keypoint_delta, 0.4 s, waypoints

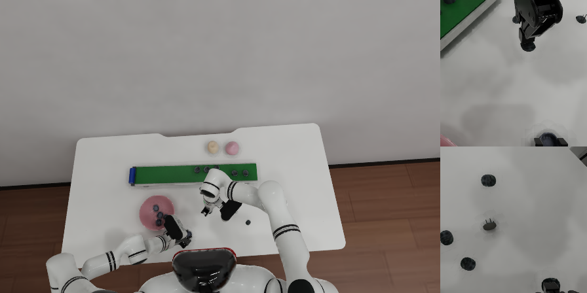R -56 1226 243, -6 100 -4, -64 -7 -76, 1. L -154 1274 146, 39 89 26, 56 0 -83, 23. Camera 1296, -1 92 40, 100 1 0

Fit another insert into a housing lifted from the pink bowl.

R488489484490500489493499500 L487511490537478507521478532
